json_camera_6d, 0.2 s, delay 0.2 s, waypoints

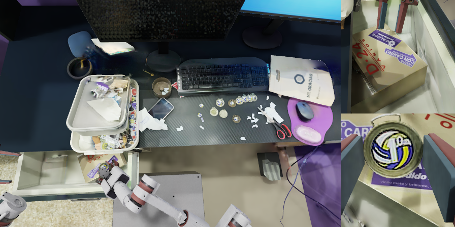R -285 234 696, -59 -6 81, 55 -76 35, 39. L -517 184 541, 90 22 37, -13 96 -25, 78. Camera 704, 3 -25 -97
{"right": {"position": [-0.285, 0.234, 0.696], "rotation": [-0.592, -0.650, -0.477, 0.552, -0.758, 0.347], "gripper": 0.039}, "left": {"position": [-0.517, 0.184, 0.541], "rotation": [0.413, -0.176, -0.893, -0.134, 0.959, -0.251], "gripper": 0.078}}

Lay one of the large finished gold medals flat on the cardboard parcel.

{"right": {"position": [-0.290, 0.236, 0.707], "rotation": [-0.593, -0.650, -0.474, 0.553, -0.758, 0.347], "gripper": 0.037}, "left": {"position": [-0.517, 0.184, 0.541], "rotation": [0.414, -0.178, -0.893, -0.133, 0.959, -0.252], "gripper": 0.078}}
